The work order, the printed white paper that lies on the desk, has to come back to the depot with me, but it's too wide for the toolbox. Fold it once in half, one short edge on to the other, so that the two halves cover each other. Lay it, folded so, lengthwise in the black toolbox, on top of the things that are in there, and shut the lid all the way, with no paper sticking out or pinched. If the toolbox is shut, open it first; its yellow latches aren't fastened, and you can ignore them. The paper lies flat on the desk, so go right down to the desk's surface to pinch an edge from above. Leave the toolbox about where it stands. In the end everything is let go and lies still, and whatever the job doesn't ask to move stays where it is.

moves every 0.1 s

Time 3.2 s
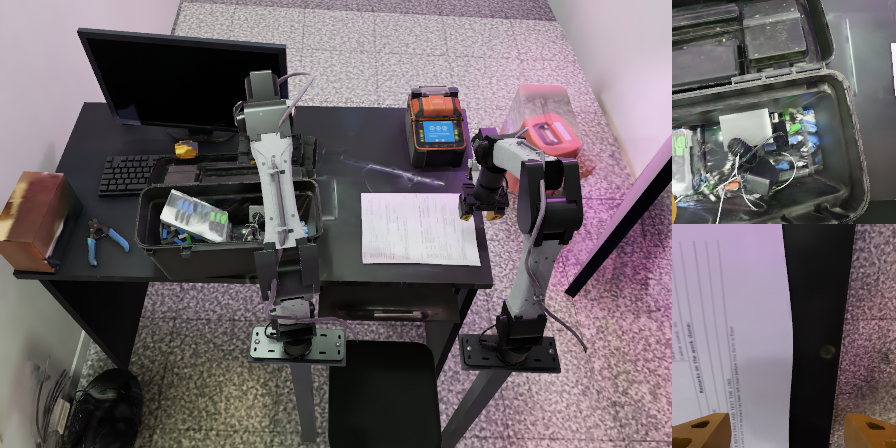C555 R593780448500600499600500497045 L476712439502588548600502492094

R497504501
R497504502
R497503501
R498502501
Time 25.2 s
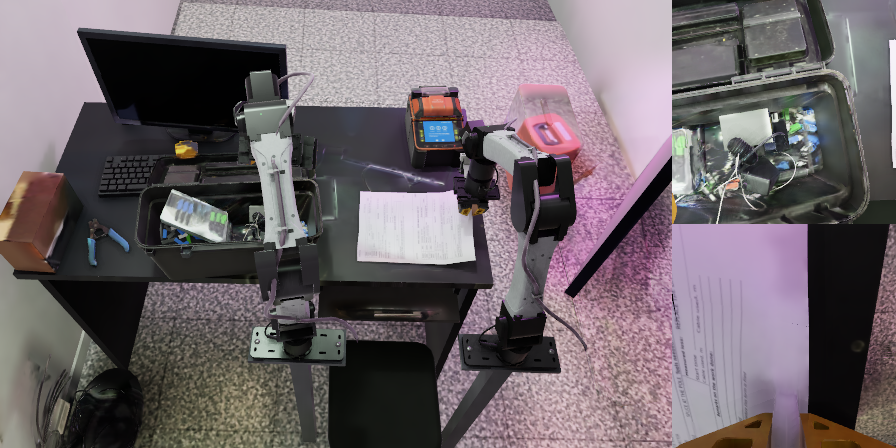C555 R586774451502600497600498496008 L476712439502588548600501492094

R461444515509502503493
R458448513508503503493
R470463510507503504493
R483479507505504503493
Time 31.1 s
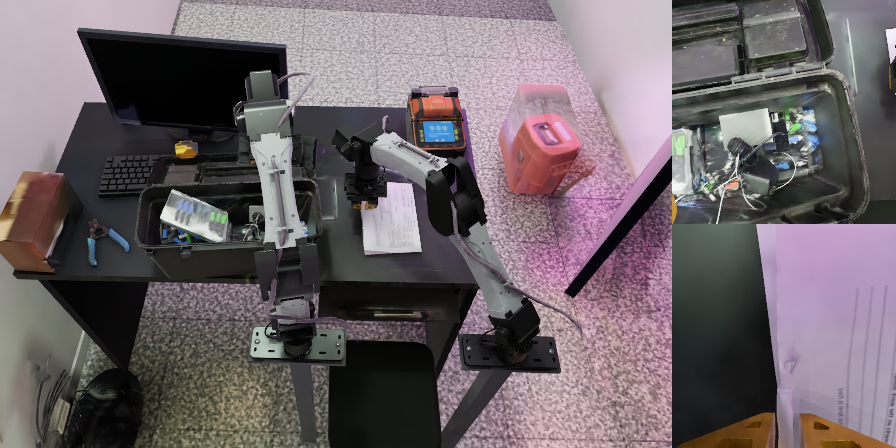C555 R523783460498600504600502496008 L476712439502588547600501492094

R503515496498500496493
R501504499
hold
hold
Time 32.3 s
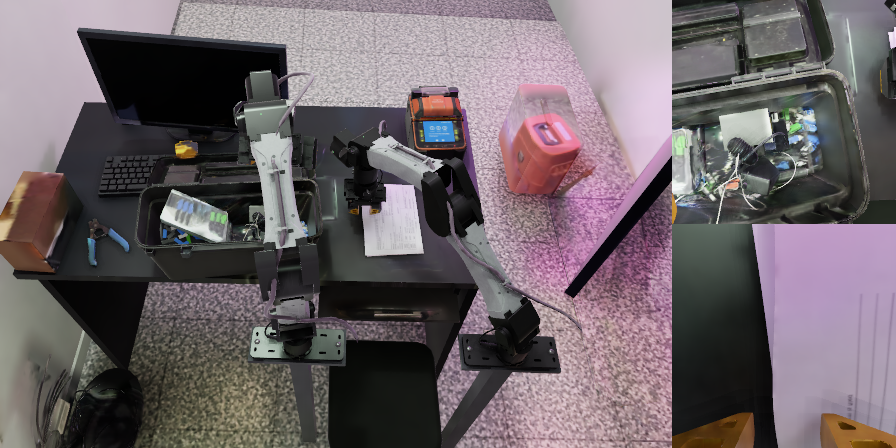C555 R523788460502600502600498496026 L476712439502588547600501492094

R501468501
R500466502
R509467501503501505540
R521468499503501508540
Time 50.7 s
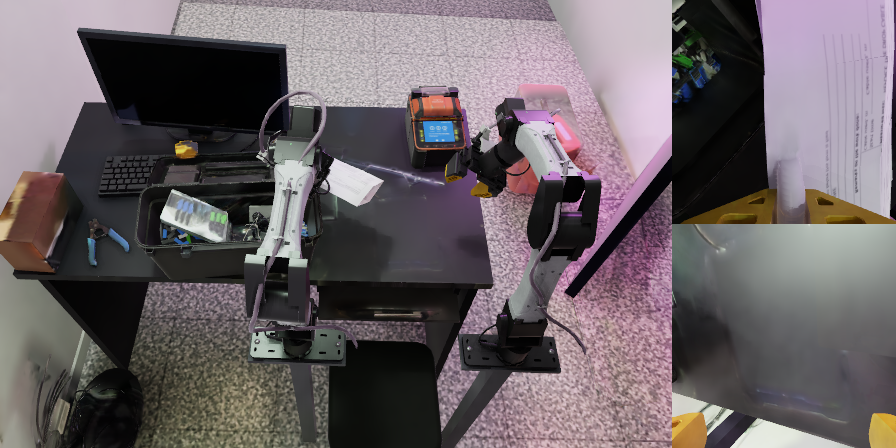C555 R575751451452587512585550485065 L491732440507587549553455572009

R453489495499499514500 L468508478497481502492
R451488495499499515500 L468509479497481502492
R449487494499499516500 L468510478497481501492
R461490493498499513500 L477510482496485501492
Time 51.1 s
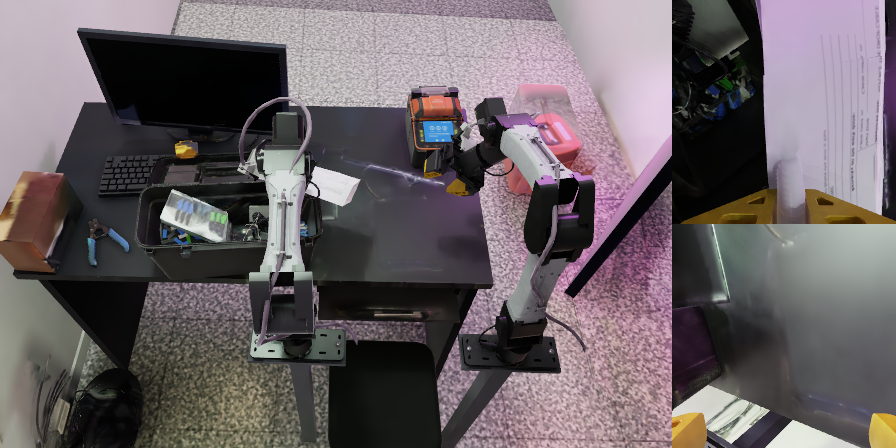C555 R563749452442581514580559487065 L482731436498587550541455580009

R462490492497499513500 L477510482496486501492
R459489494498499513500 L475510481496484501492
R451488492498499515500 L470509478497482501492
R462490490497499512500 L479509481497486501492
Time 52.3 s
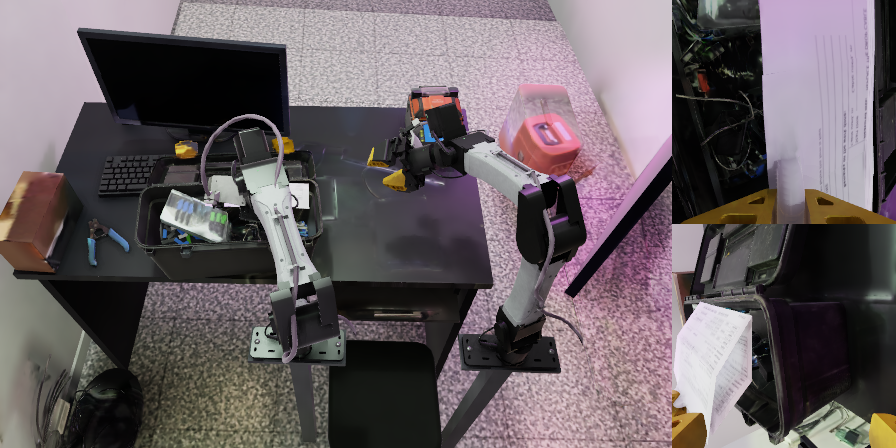C555 R526739452417553516553585493066 L461734426477587543508457590008

R480500490493499505500 L491523488497492500492
R491505492493499502500 L492528490498493500492
R494505494495498501500 L493530489497493500492
R494505494497498501500 L495527489497494500492
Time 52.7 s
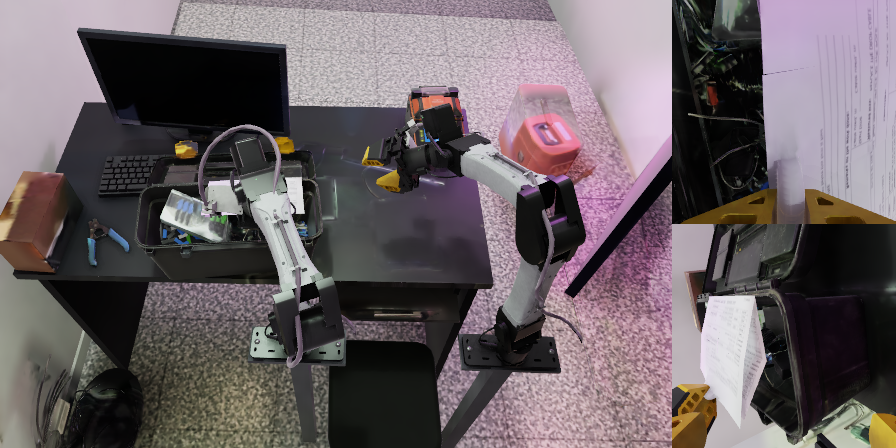C555 R524738452416551516550586490066 L458740426475587543504457590008

R494505494497498501500 L497524490497494500492
R494506494497498500500 L497522490497495499492
R495504495498498500500 L498520491497495499492
R496504497 L498519491497495499492
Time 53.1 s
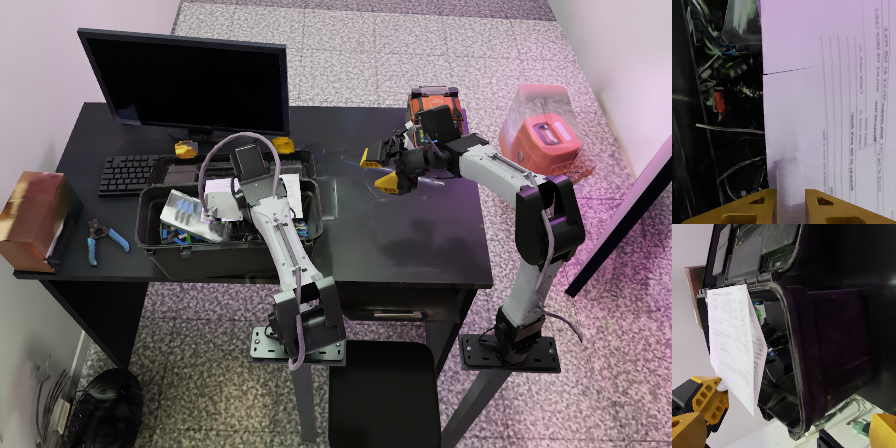C555 R523739450415551514550586489066 L458744425474587542502457590009

R498504499 L499519492497495499492
R499504500 L499519491498495500492
R499504500 L499517491498496500492
R500502500 L499514491497496500492
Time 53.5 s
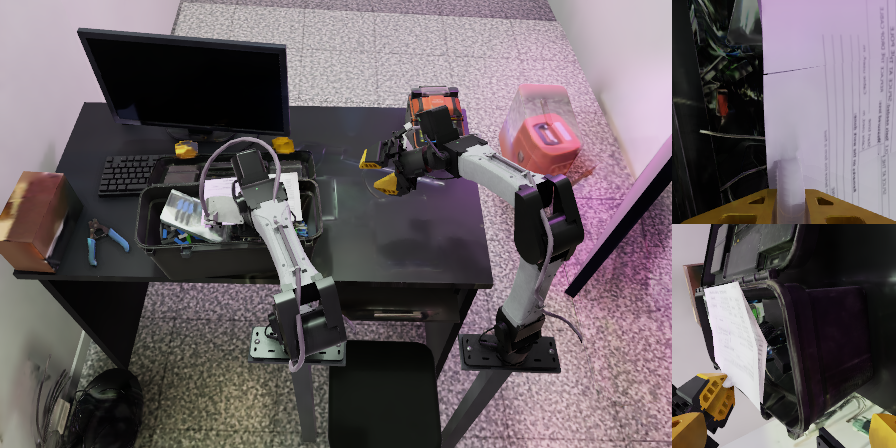C555 R522739450415551513550586489066 L457747425473587542500457590008

L500512492497497500492
L500511492497497499492
L500511492497497499492
L500511493497497499492
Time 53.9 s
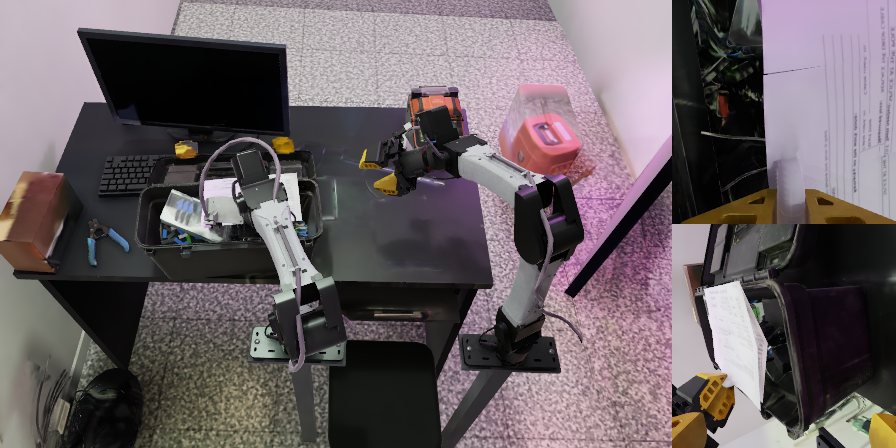C555 R522739450415551513550586489066 L457747425473587542500457590008

L500511492497497499492
L500509494498498500492
L500505496
L500502498
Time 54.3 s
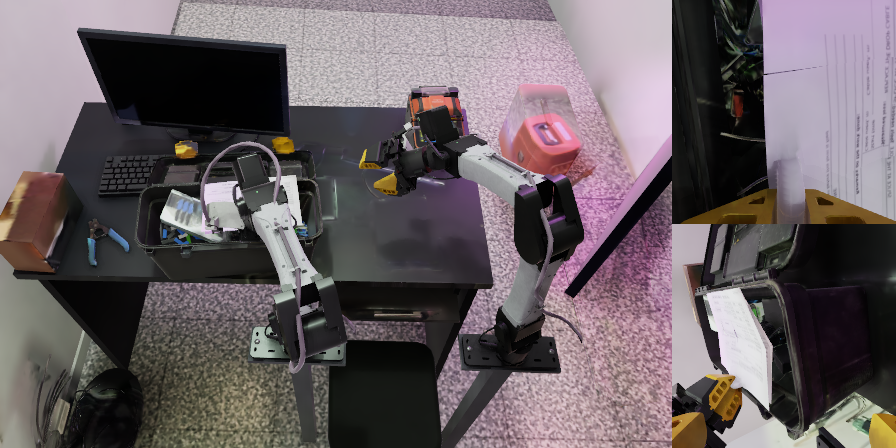C555 R522739450415551513550586489066 L457749423472588539498459591008

hold
hold
hold
hold
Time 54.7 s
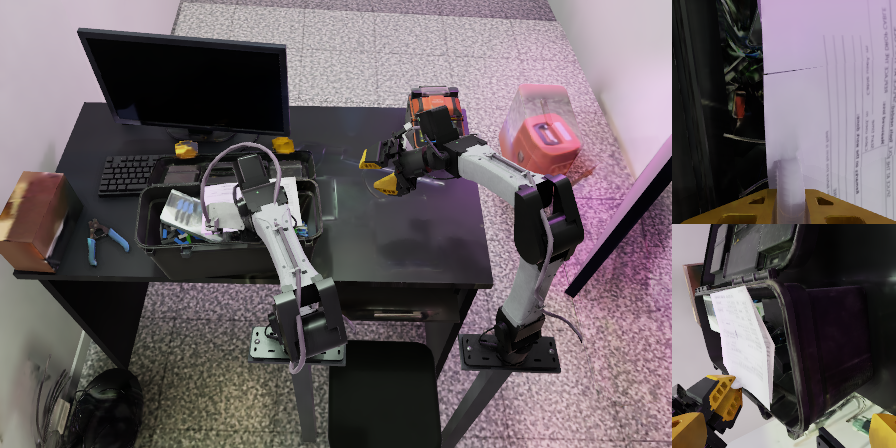C555 R522739450415551513550586489066 L457750423472588539498459591008

hold
L500499495
L501499490
L502500490497500500492
L502503491492501500492
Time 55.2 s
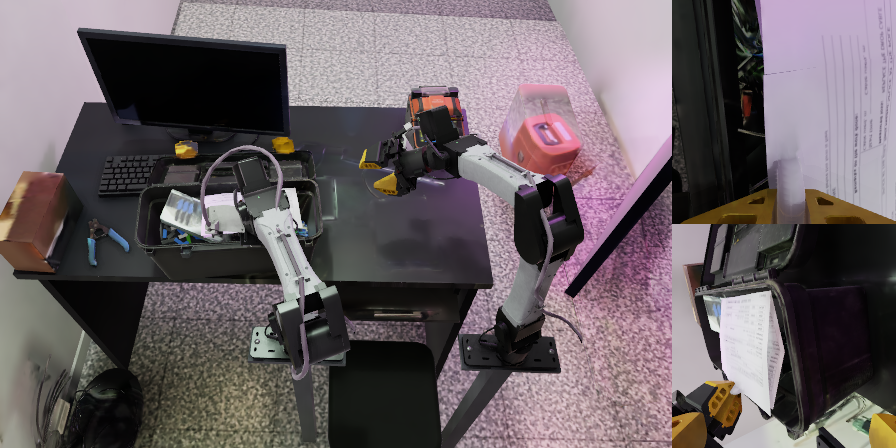C555 R522739450415551513550586489066 L457749421471587539497458591008

L501503495490501500492
L499501498490500501492
L499495503494501501492
L498490504
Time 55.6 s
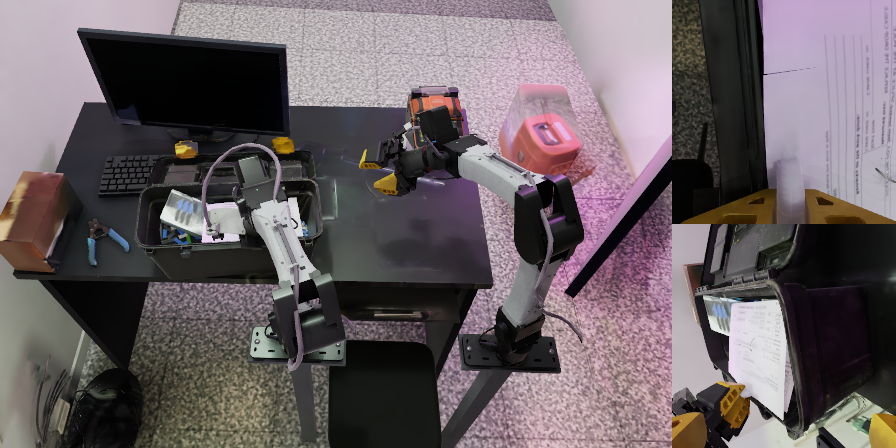C555 R522739450415551513550586489066 L458752418472592528497470595008

L498490504501500502514
L499490504501500502514
L499490505501501502511
L500491504
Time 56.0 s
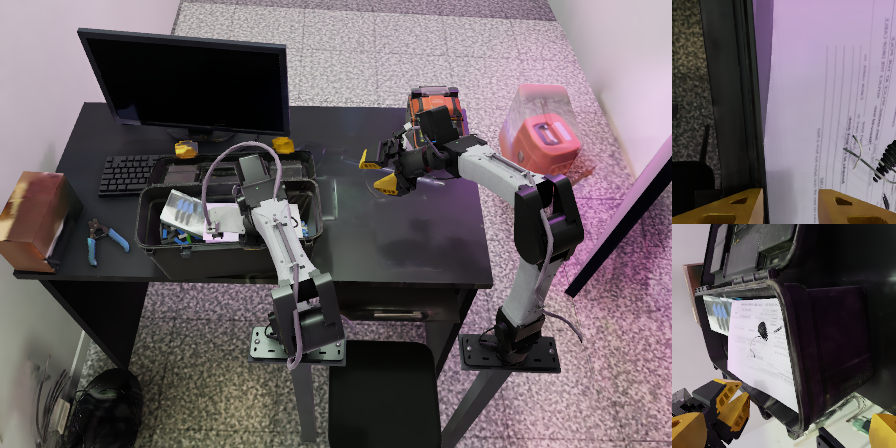C555 R522739450415551513550586489066 L457751418471592528497470595021

L499492504
L500495503
R494508511500501501500 L501484497
R487515521499503502500 L502471491
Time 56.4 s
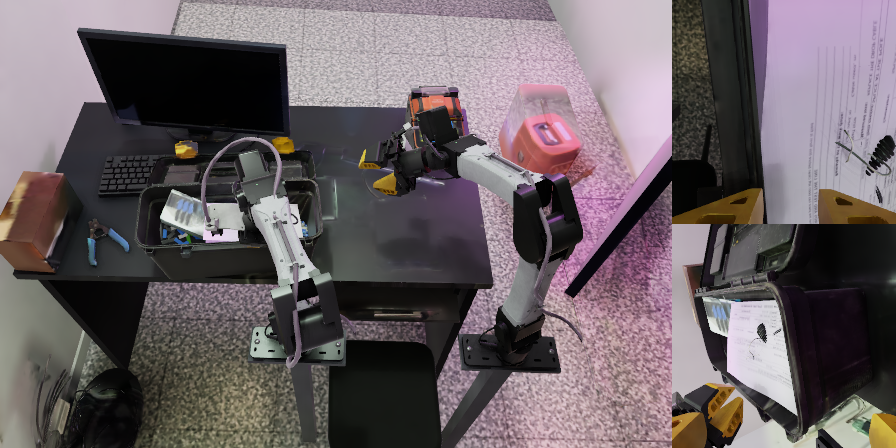C555 R522740451415551513550586489066 L457749418471592527497471596021

R485517525499504502500 L501467493
R483514527498505502500 L498466494505499502538
R480508532500506503500 L496465492506499504538
R477507538501507504500 L495461490507499505518
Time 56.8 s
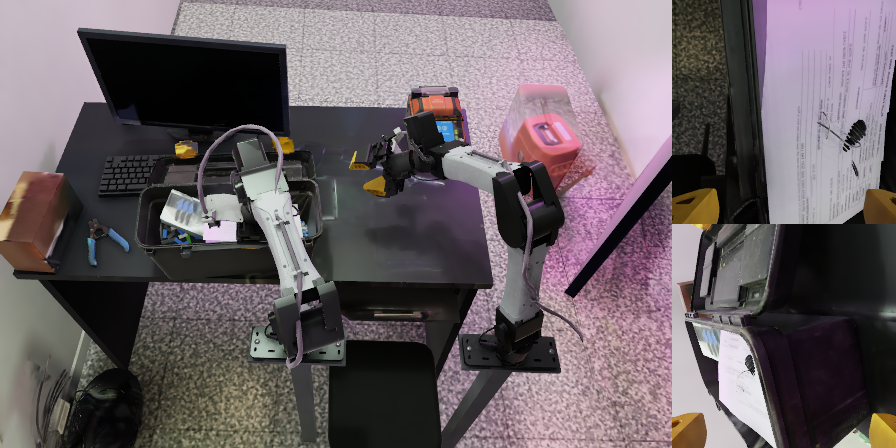C555 R516751459415550514548586484066 L458736415470591530497468595058

R483501529501506503500 L494472493506499505500
R484503529501506502500 L493472492505499505500
R481502534502506503500 L492468490505498506500
R477506540502507504500 L490461489507498507500
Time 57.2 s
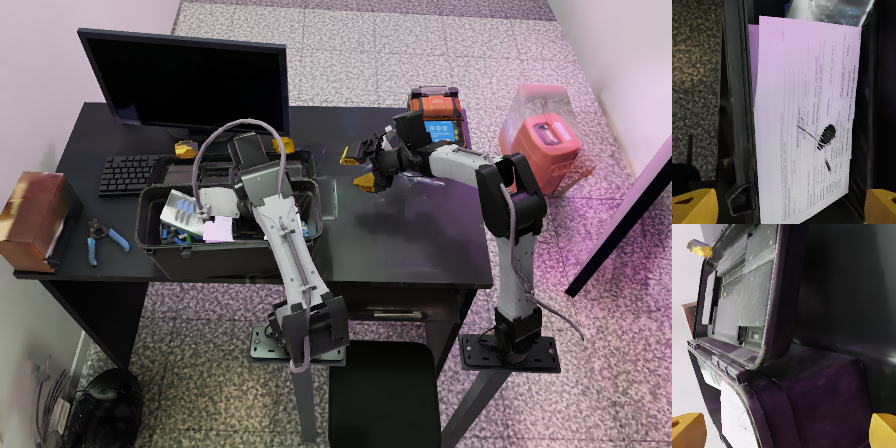C555 R511756468415549518546587481066 L456725412464586536496460592059

R484504529501506503500 L492472492505499506500
R484504528501506503500 L493472491505499506500
R481502533502506504500 L493470489504499506500
R478503537502507504500 L492465489506499507500
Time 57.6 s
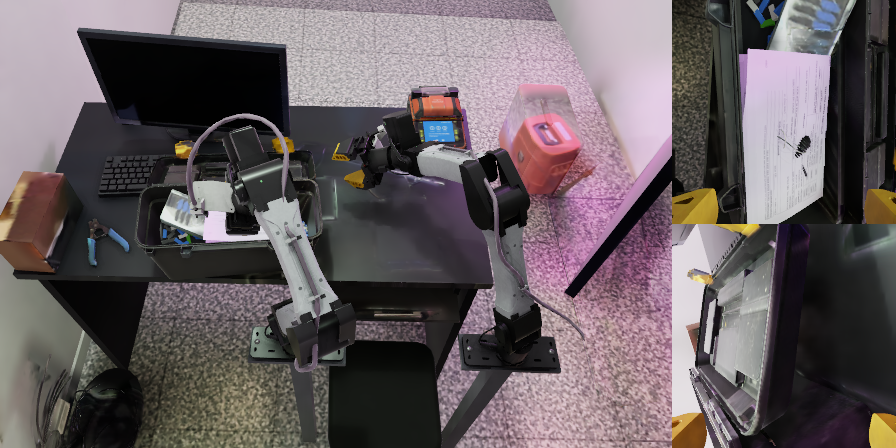C555 R506762476415548521543587478066 L454714410458581541496454588059

R483504529501506503500 L493473492504500506500
R484503521501505502500 L496486495501501504500
R483500517503504502500 L498496497
R483498515503503503500 L499500498
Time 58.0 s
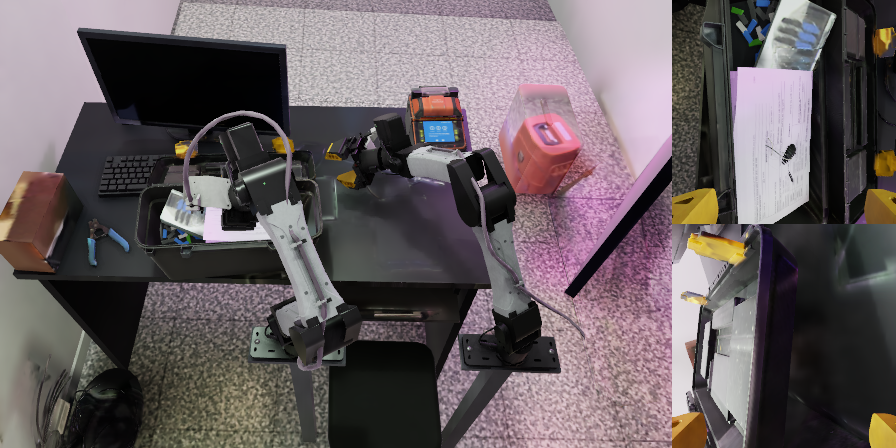C555 R503767480415548523542587475066 L453709408455578543497450587059

R484498513503503502500 L499501498
R487498512503503502500 L499501498
R489495513503503502500 L499500499
R489494512503502502500 L499500499
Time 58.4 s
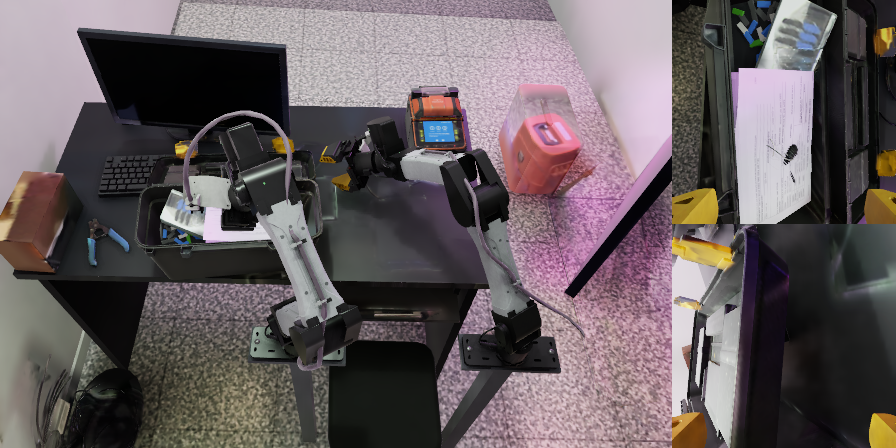C555 R499771481415548524542587474066 L453709408455578543498451587059

R490493512504502502500
R489494511504502502500
R490494511503502502500
R492492511503502502500
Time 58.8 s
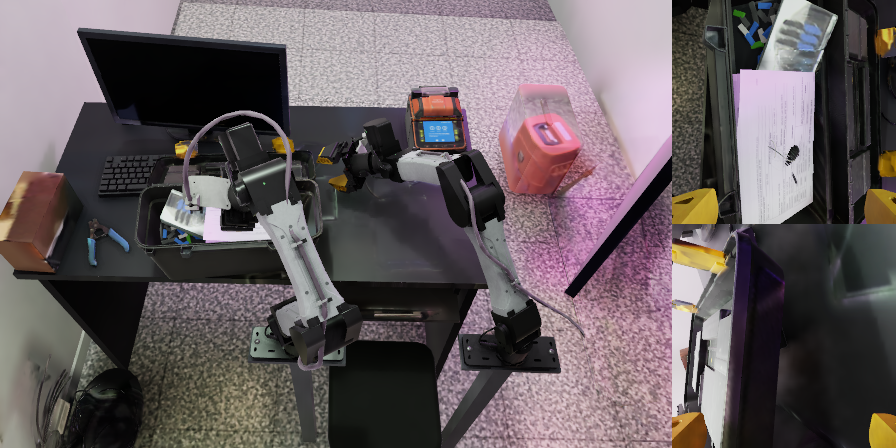C555 R497773482416548524542587474066 L453709408455578543499451587059

R494489510503502502500
R495488510504502502500
R495488510504502503500
R495488509504502503500
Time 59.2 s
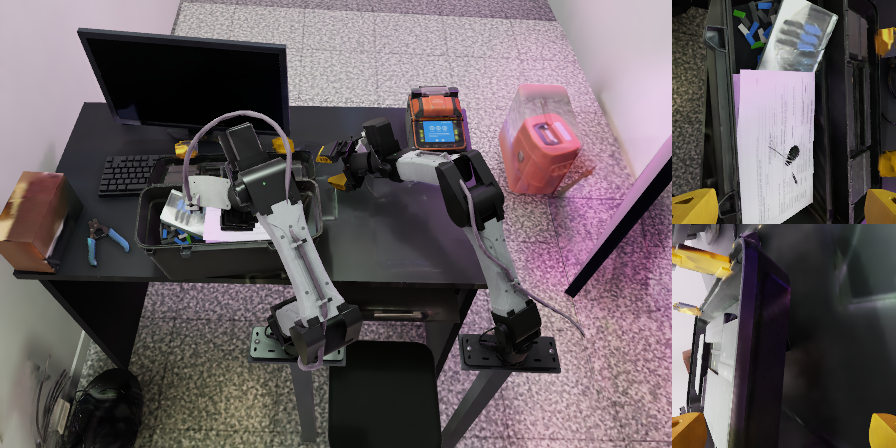C555 R497772483415547525541588475066 L453709408454578543499452587059

R496491507503502502500
R497495504
R498498502
hold
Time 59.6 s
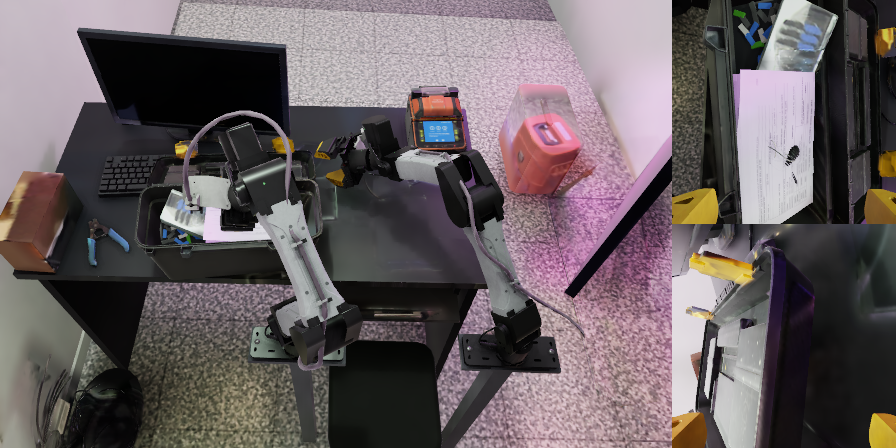C555 R496770484415545527539589476066 L453709408454578543499452587059

hold
hold
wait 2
R490502505498500500500
R478504510495501500500
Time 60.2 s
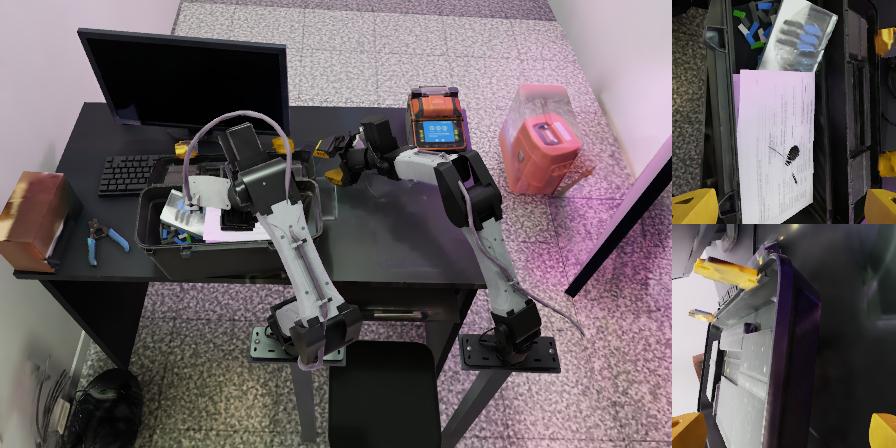C555 R494770486415545527539589476066 L453709408454578543499451587059

R471510511495501500500
R470514508497501500500
R478508507499500499490
R486499508501499498490
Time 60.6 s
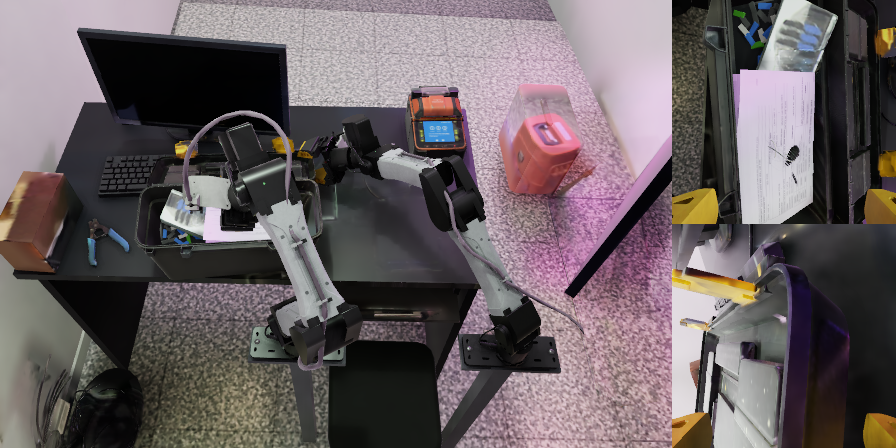C555 R484773488415545526539588474061 L453709408454578543499451587059

R494484511510496497500
R499473512518493497500
R501470510523490495500
R501463511527488496500
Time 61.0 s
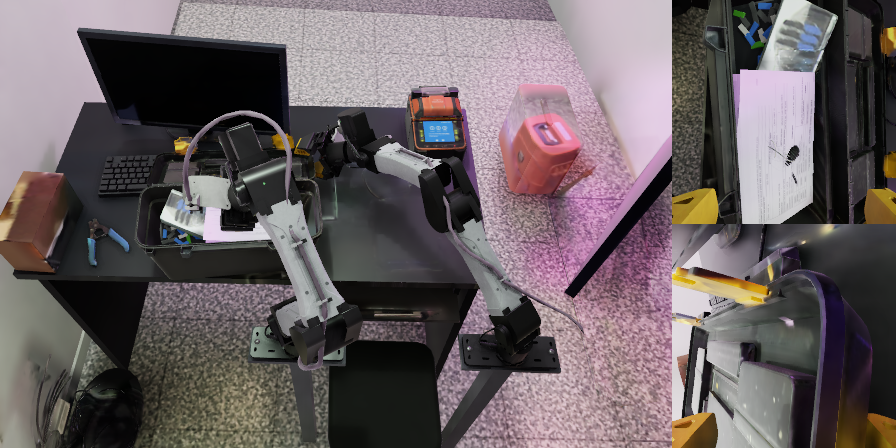C555 R483770491416548525545588485056 L453709408454578543499451587059

R501457510529487496500
R501453508530486497500
R501453504531485497500
R502452501531485498500
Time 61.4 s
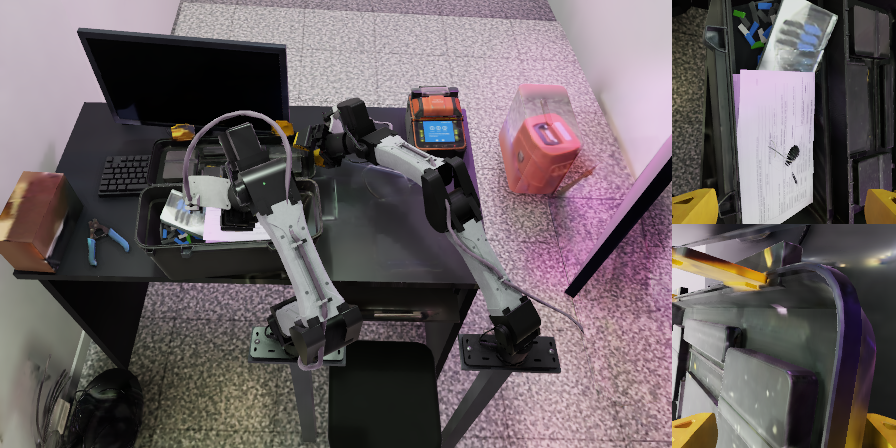C555 R482765492416547526551585511056 L453709408454578543499451587059

R502448499531485498500
R503441498532485499500
R503433496534485500500
R504424494535484501500
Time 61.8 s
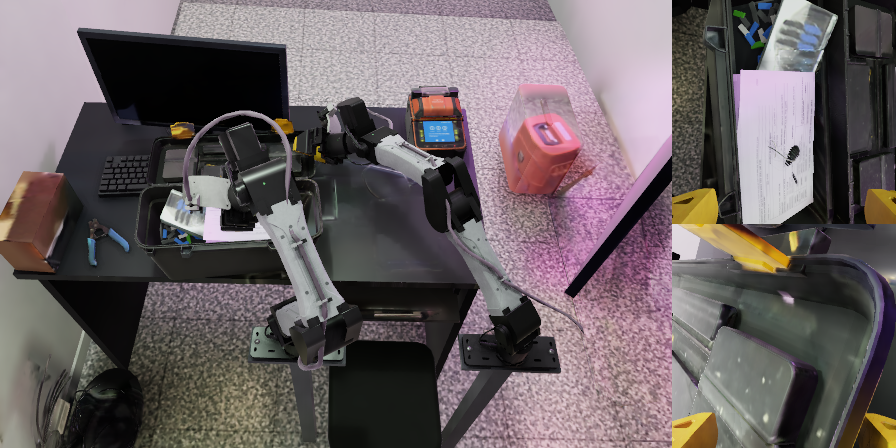C555 R483764492416548526554577535056 L453709408454578543499451587059

R504426494528488502500
R505427490528488502500
R505430486528487502500
R506432481530485501500
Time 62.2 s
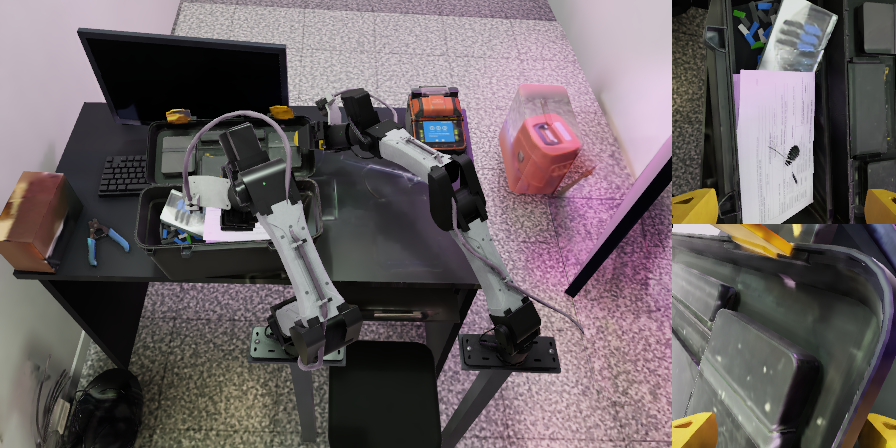C555 R484755492415545529553566553056 L453709408454578543499451587059

R505433477531484500500
R504434473531483500500
R503435470532483500500
R502437467532482500500
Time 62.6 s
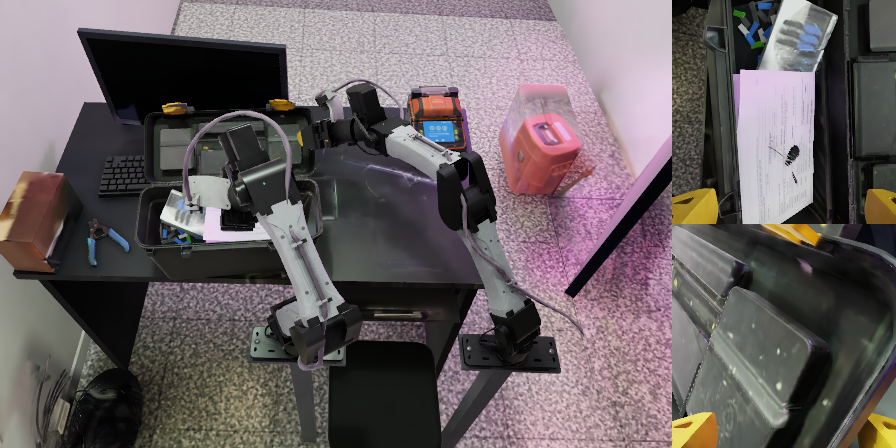C555 R486747489415542530550548572056 L453709408454578543499451587059

R501439463532482499500
R499441459532481499500
R498443455532481499500
R497446451532481498500
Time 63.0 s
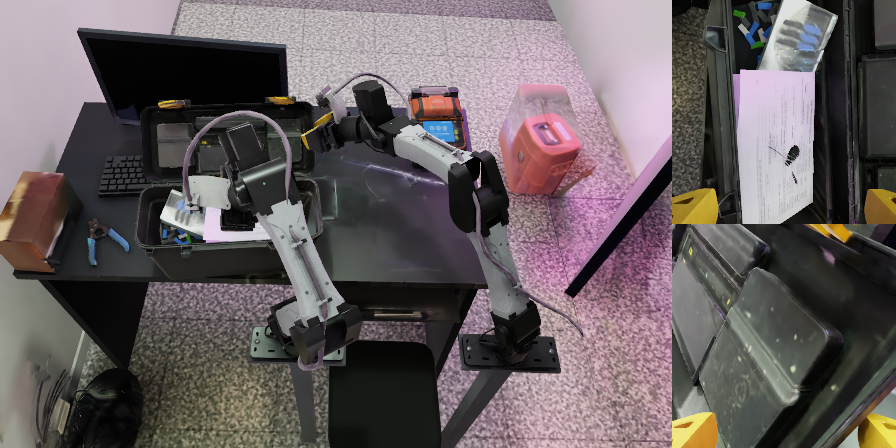C555 R489738483414539532542522588056 L453709408454578543499451587059

R496450448531481498500
R496456446531481498500
R495461444530480497500
R495465442529480496500
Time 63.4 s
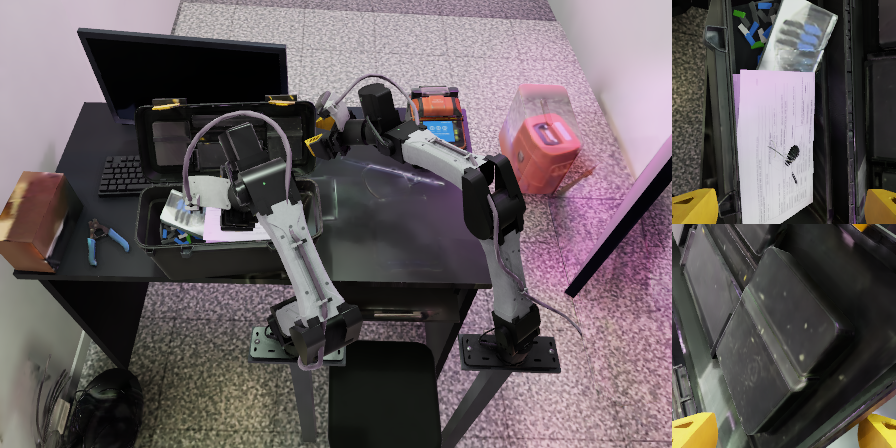C555 R491732475414538534534495594056 L453709408454578543498451587059

R494469441529480495500
R493474439529479495500
R492478438529479494500
R491483437528478494500
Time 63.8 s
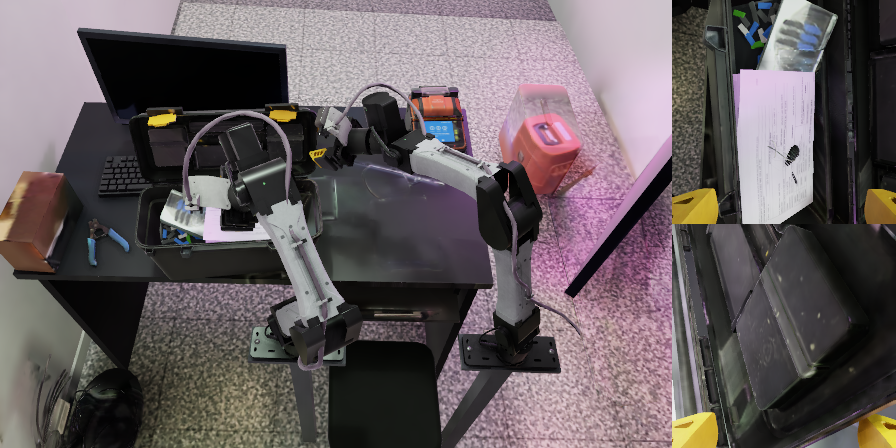C555 R493729465414538535524468592056 L453709408454578543498451587059

R490487435528478494500
R489494434527477494500
R489500432527476493500
R489508432526476493500
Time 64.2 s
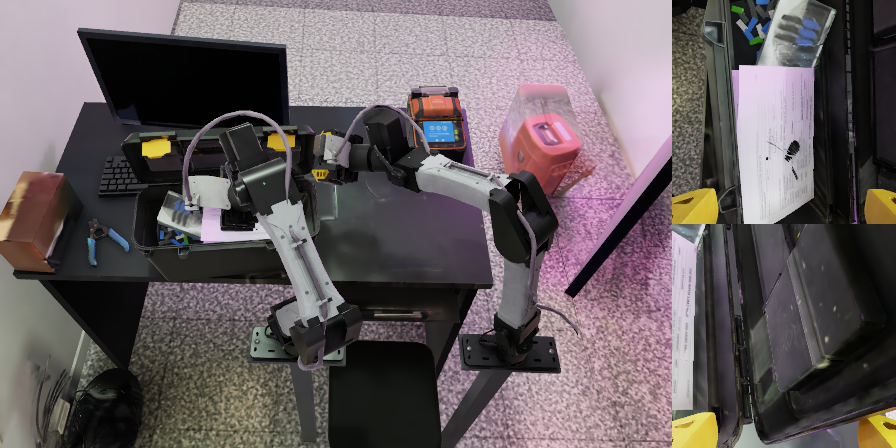C555 R493730453414538535509444582056 L453709408454578543498451587059

R489515433525476493500
R490521438525477493500
R492526443524478493500
R495525451522480493500
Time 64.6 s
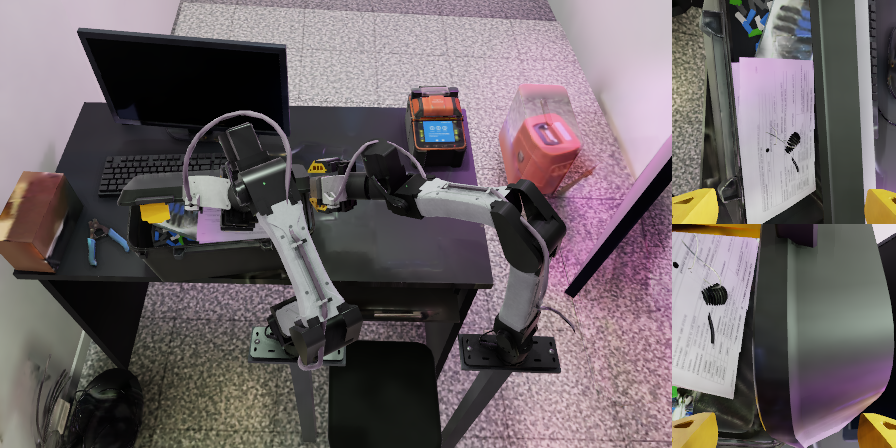C555 R490737441412537531494427568056 L453709408454578543498451587059

R498522460520483494500
R504512475518488496500
R506508481517490497500
R513504483512492498500
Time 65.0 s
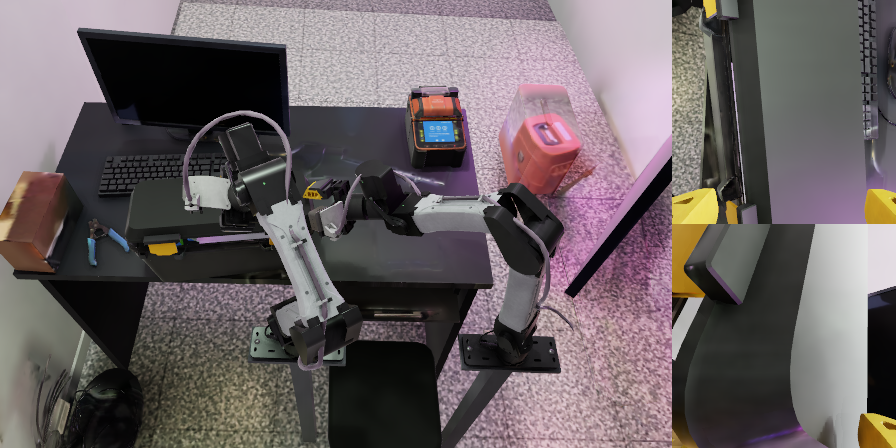C555 R489745432411538524479418553056 L453709408454578543498451587059

R519500486507495499500
R524493488505496501500
R526488489503497503500
R529486490503497503500
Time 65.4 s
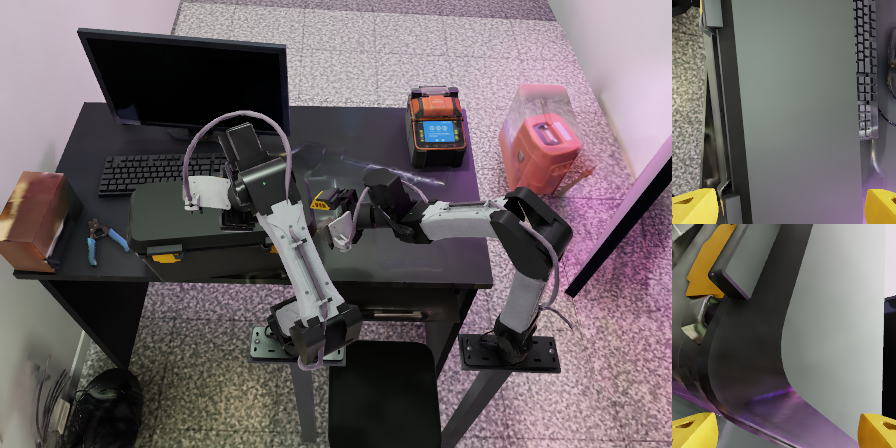C555 R493749428411540523474416548056 L453709408454578543498451587059

R532486492502498503500
R539487490501498502538
R541489488500498501538
R538489488500498501518
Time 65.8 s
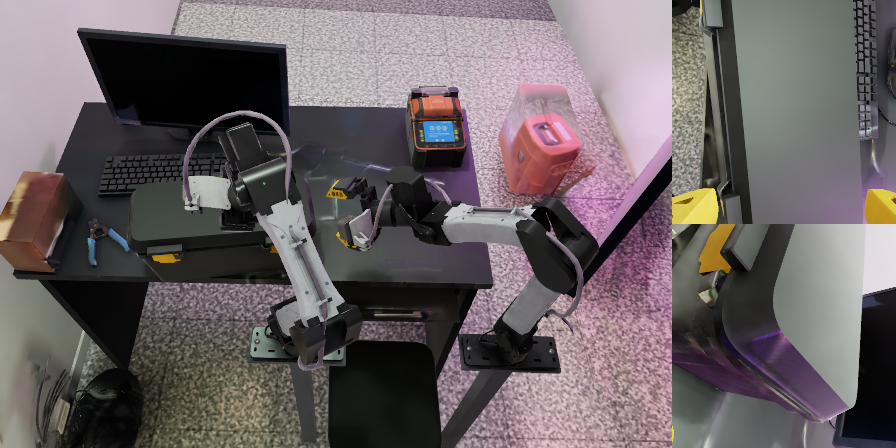C555 R504743426410537524477415547093 L453709408454578543498451587059

R532489488
R528493489
R524495490
R521496491
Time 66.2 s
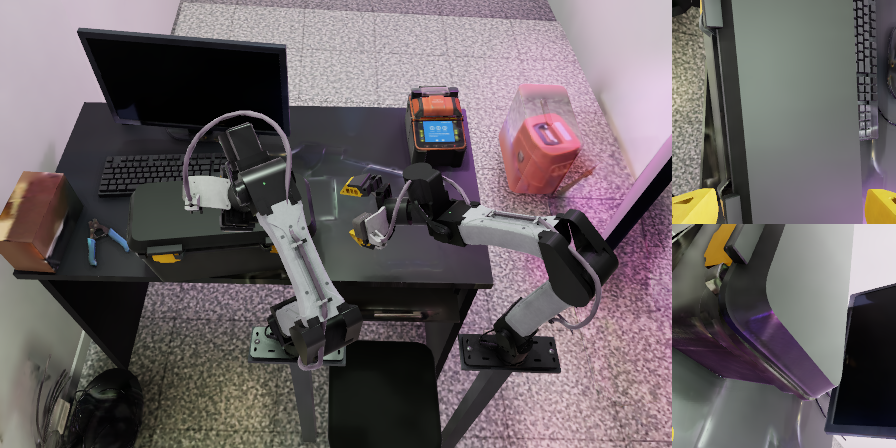C555 R510739425410536524478414546094 L453709408454578543498451587059

R519498491
R518499491
R517499492
R517500492
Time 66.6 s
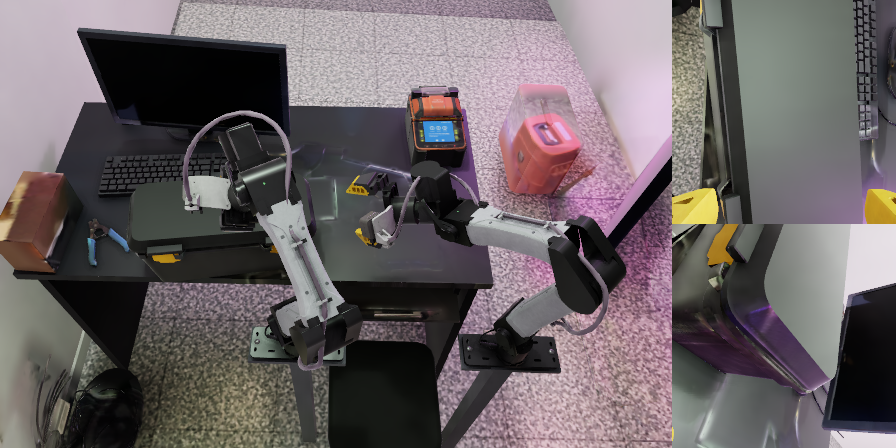C555 R513737424410536524478414546094 L453709408454578543498451587059

R517500492
R515501492
R512502492
R510504493
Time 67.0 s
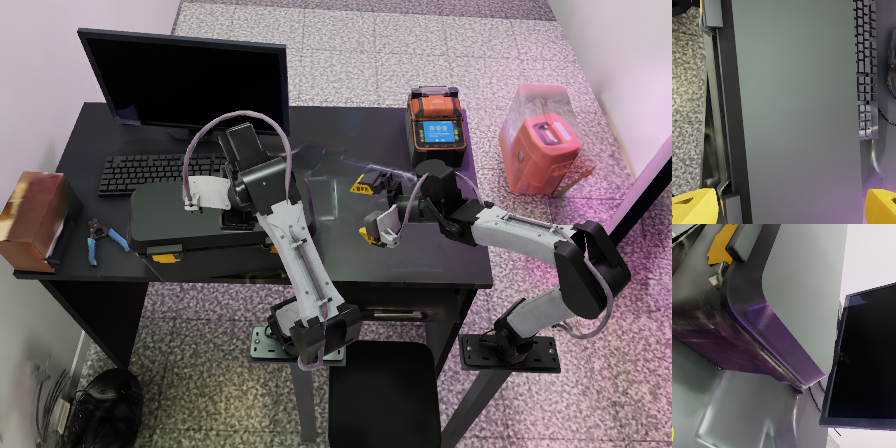C555 R515736424410536524478414546094 L453709408454578543498451587059

R509505494
R509506494
R510506494
R507504495
